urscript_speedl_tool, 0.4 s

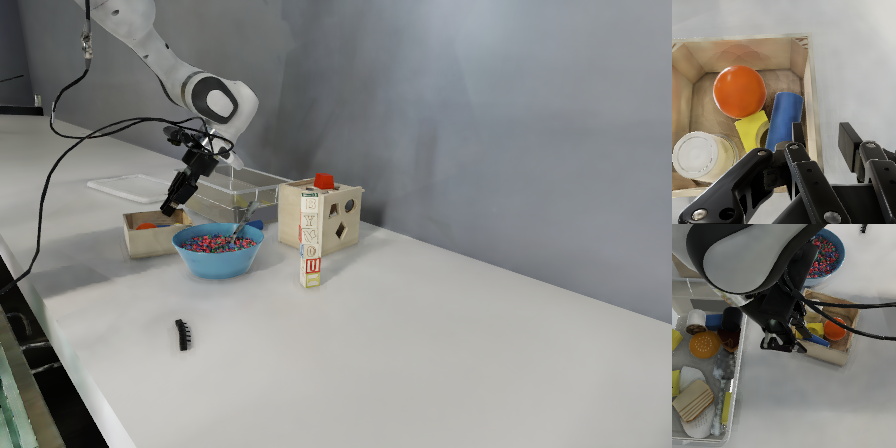R -388 292 935, -51 81 -30, -49 2 87, 32. Camera 356, 2 31 95, 100 -6 0

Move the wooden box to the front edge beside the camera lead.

speedl(in_tool([-0.001, 0.000, 0.002, 0.00, 0.00, 0.00]), a=5)
rq_move(161)
